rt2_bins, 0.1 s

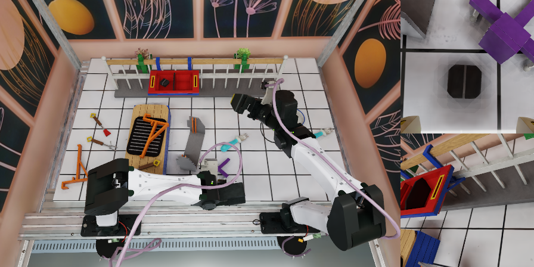R 360 -160 223, 80 47 -38, 22 -81 -55, 93. L 116 -28 71, 50 -3 -86, -1 -100 3, 56. Camera -164 1 945, 48 0 -88, -1 -100 0

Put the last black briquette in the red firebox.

0 128 128 128 128 128 128 0 131 128 122 128 127 126 99
